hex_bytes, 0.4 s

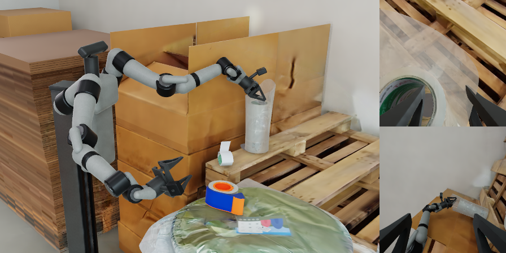R -18 626 1320, 77 -33 55, 40 92 -1, 68. L 343 590 2015, 76 65 -3, -2 -3 -100, 45. Camera 874, 0 34 94, 100 0 0

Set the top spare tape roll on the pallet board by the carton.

8008008008008008003D77FB7F67FF80A8057EE7C4
